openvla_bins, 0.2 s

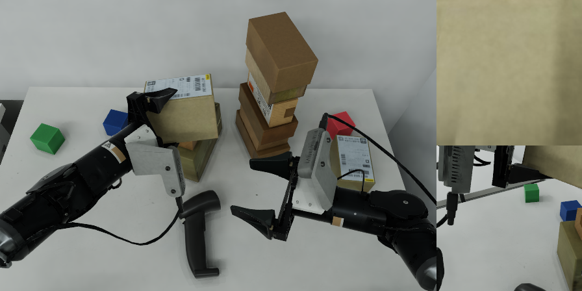R 50 68 578, -92 -15 37, 35 -72 59, 93. L -79 -53 617, 55 -54 63, 10 80 59, 80. Camera 779, 3 -55 -83

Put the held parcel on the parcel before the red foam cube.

128 128 128 128 128 128 255 131 139 121 144 130 150 108
